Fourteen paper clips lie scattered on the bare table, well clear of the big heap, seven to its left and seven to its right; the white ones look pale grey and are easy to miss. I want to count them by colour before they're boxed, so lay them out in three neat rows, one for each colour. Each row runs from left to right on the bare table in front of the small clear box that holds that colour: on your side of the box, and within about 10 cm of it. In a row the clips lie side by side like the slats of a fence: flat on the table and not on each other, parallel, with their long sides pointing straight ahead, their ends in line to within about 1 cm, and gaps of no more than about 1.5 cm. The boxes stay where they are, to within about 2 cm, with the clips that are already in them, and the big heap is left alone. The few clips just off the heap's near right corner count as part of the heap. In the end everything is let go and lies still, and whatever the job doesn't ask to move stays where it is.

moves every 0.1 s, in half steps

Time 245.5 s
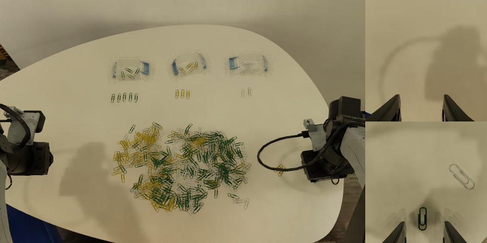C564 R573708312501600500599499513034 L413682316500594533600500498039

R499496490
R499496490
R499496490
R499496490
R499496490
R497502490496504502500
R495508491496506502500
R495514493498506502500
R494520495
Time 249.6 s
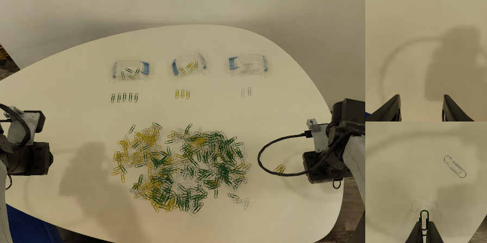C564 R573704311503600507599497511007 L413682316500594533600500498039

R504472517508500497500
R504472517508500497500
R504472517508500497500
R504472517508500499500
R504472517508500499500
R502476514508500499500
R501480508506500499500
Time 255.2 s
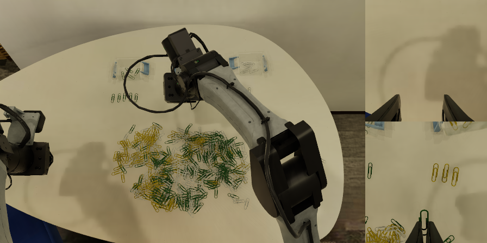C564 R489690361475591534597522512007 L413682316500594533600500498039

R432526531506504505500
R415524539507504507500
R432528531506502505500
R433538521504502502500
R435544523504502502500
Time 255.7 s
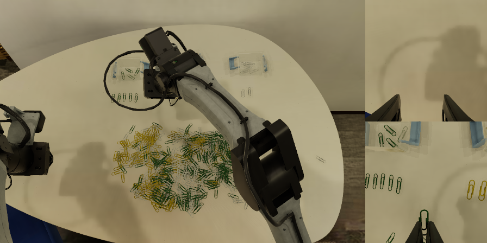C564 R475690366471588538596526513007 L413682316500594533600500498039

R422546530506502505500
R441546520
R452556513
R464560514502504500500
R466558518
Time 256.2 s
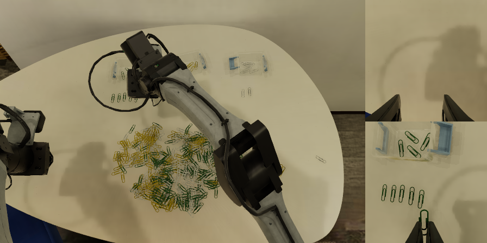C564 R465694368469586540595528513007 L413682316500594533600500498039

R474564513
R480560514
R486550515504502502500
R492552513
R495560509
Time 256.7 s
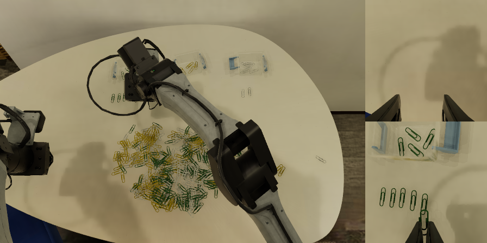C564 R463699369468586540595529512007 L413682316500594533600500498039

R495558508
R495554509
R495554509
R497556508
R497558506
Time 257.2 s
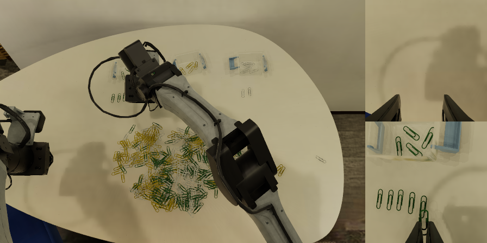C564 R463700369468585541595530512007 L413682316500594533600500498039

R497556506
R497552506
R497548506
R497548506
R500550504
R500550504
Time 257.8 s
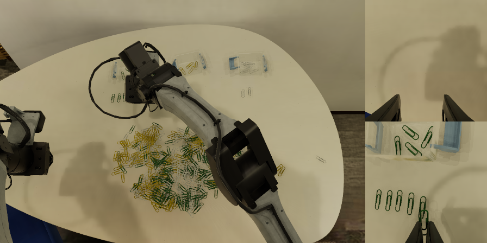C564 R462701369468585541595530512007 L413682316500594533600500498039

R500550504
R500548504
R498548504
R499548506
R498548504
R498548504
R498548504
R500548504
R500548504
R500544502
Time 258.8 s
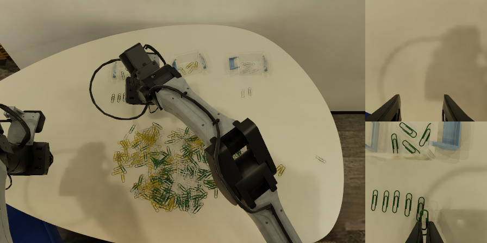C564 R462703369468585541595530512007 L413682316500594533600500498039

R500536504
R500532504
R500530504
R500532504
R500532504
R500532504
R500530504
R500530504
R500530504
R500530504
R500530502
R500532500
R502534500
R502532500
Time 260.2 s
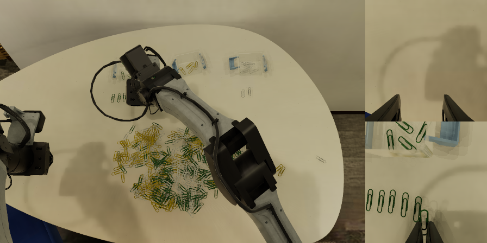C564 R463705369468586541595530512007 L413682316500594533600500498039

R500526502
R498520504
R498520504
R500520504
R500520502
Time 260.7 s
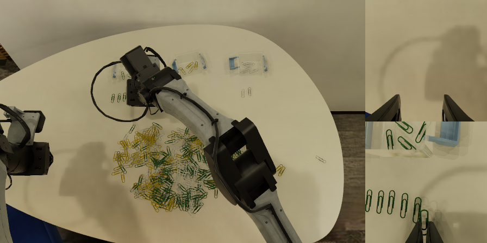C564 R463705369468585541595530512007 L413682316500594533600500498039

R500522500
R502522500
R502522500
R500520500
R500518500
R500518502
R500518500
R500518500
R500518500
R500518500
R500518500
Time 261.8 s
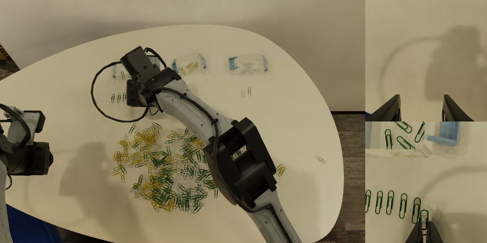C564 R463705369468585541595530512007 L413682316500594533600500498039

R500518500
R500516500
R500512498
R500506500
hold
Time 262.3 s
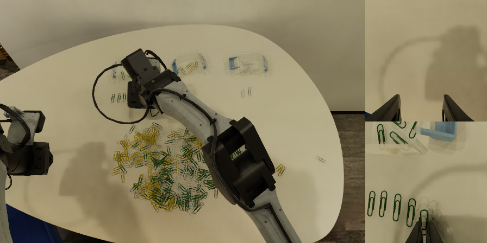C564 R463708369469586541595529511007 L413682316500594533600500498039

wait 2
R498500500502500500506
R498502500502500500506
R498504500
R498504500
R498480500
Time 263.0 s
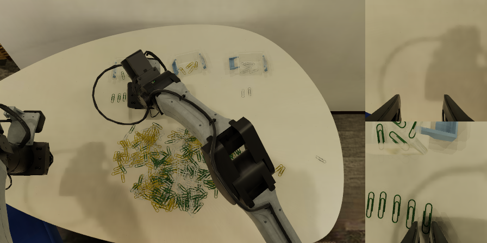C564 R463708369469585542595529512012 L413682316500594533600500498039

R500462500
R521444490498494496500
R542424483497490492500
R567424473497486488521
R582418467499482488521
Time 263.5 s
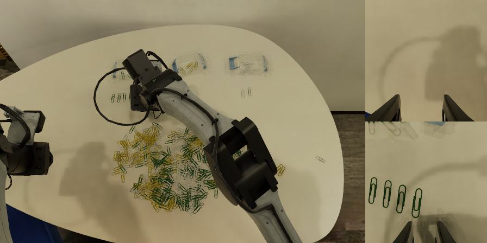C564 R467707366473589537596523514027 L413682316500594533600500498039

R596418468499482490512
R572428482503486494500
R569442479501484494500
R570454470499480494500
R583458461497478492500
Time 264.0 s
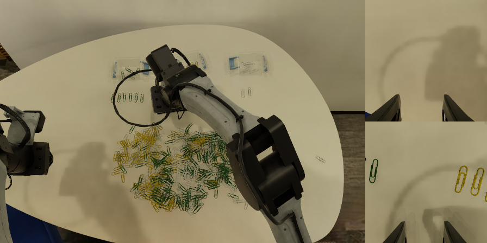C564 R483704361478592532596516521033 L413682316500594533600500498039

R564452471500482496500
R567446477502482496500
R567448473502480496500
R580454465499478494500
R563454473500482496500
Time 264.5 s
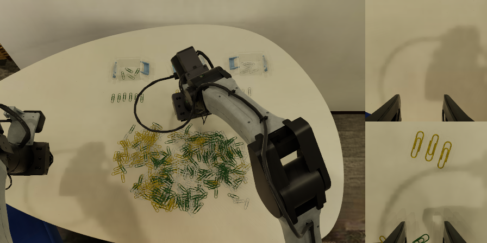C564 R497703356481594528595511529033 L413682316500594533600500498039

R565454473500482496500
R568458467498480496500
R581462457497478494500
R566460467498482496500
R566460467498482496500
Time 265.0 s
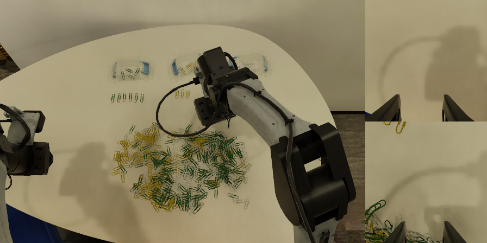C564 R511701352484596524593506537033 L413682316500594533600500498039

R566460465496480496500
R580464455495478493500
R565466463496482496500
R567466461496480496500
R567468459494478495500
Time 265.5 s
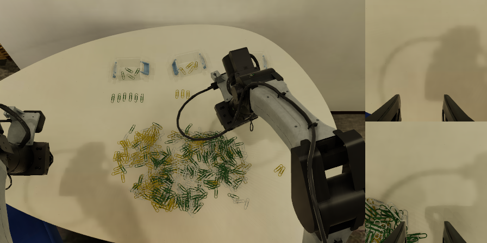C564 R524701347488597520589502545033 L413682316500594533600500498039

R580470451492476495500
R565468459494482497500
R563468457494480497500
R563468455494478497500
R576472448492476495500
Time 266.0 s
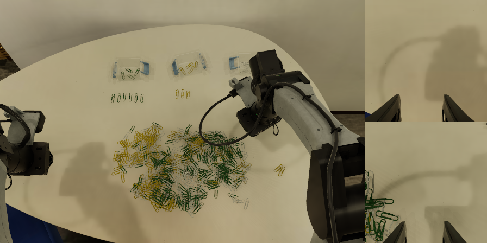C564 R537700342491598516585499553033 L413682316500594533600500498039

R561472455494480497500
R563472455492480497500
R564472453492478497500
R576472446491476495500
R562474453492480497500
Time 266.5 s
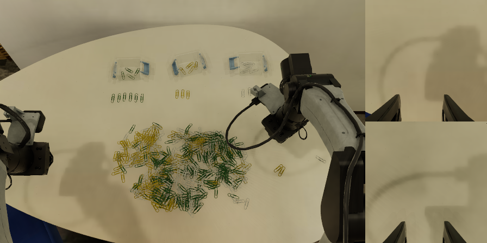C564 R552700337494599511580498560033 L413682316500594533600500498039

R562474451492480495500
R564474449491478495500
R577474442489476495500
R562474451490482497500
R560480448491478495500
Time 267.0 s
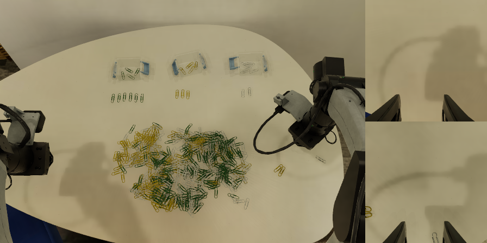C564 R566699333497600507574498567033 L413682316500594533600500498039

R562484447491476495500
R569486443489476495500
R556482452490482497500
R541492456492478499500
R527502461492476499500
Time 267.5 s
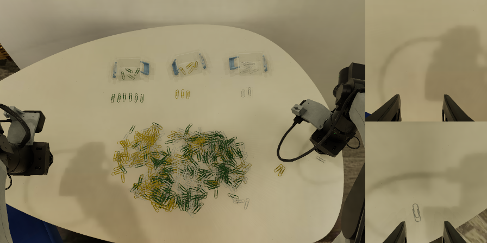C564 R577701328501600502567498575033 L413682316500594533600500498039

R522508462490476501500
R519504470494482499500
R512506479496488502500
R502514480496492504500
R500514482496494504500
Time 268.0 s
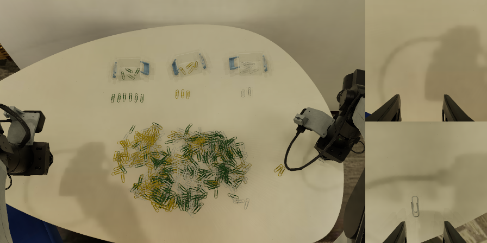C564 R580704325502600501560498580033 L413682316500594533600500498039

R498510484496496504500
R498510484496498504500
R498510484496500504500
R498510482493500505500
R498510482493500505500
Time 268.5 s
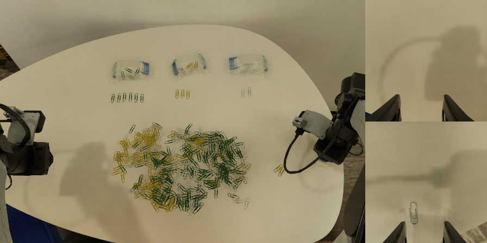C564 R580706326503600502559497581033 L413682316500594533600500498039

R498510482493500505500
R498506482493500505500
R496502479493500505500
R496500479493500505500
R496498479493500505500
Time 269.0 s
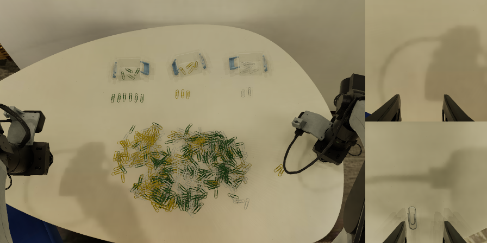C564 R580708326503600501559497581033 L413682316500594533600500498039

R496496479493500505500
R496496479493500505500
R496496479493500505500
R496496479493500505500
R496496479493500505500
R496496479493500505500
R494496483495500506500
R493496487
R493496491
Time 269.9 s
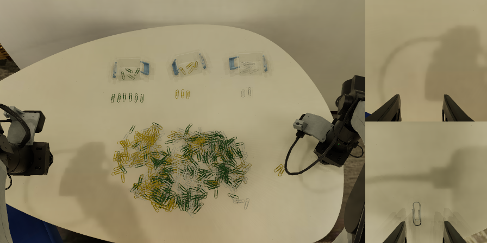C564 R581708324502600499559499581033 L413682316500594533600500498039

R493496493
R492494495
R492494495
R492494495
R492494495
R492494495
R494494495
R496494498
R498494500
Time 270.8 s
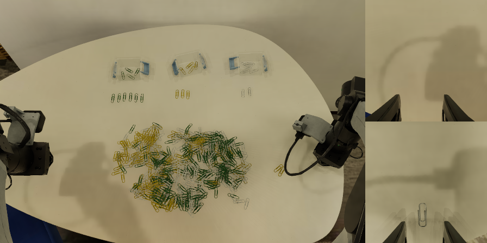C564 R580708323500600498559501581033 L413682316500594533600500498039

R500494500
R500494500
R500494500
R502494502
R502492502
R500498502
R496504502
R496510502
R495512506
R499512512506500497500
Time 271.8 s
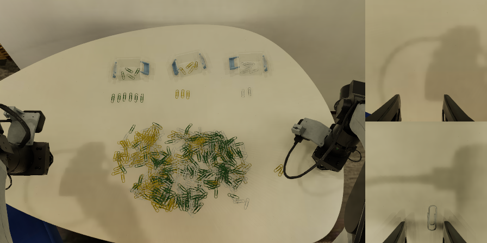C564 R579710321499600496559503581033 L413682316500594533600500498039

R500514514506500497500
R502514514506500497500
R502514514506500497500
R502514514
R502514514
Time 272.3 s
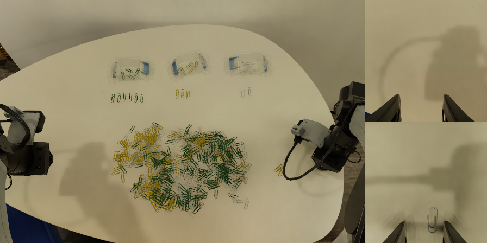C564 R579710321500600497559503581033 L413682316500594533600500498039

R503514512
R501514512
R501514512
R501514512
R501514512
R501514510
R501514508502500498474
R501514506502500500474
R498514502500500500486
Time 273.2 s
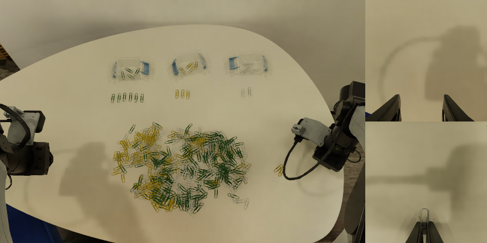C564 R580711322501600499559500581006 L413682316500594533600500498039

R496514500
R496514500
R496514500
R498514500
R496514500
R496514500
R496514500
R498514500
R498514500
R500492504504500498500
R503472510510500497500
R504456515517500496500
R506442519521500494500
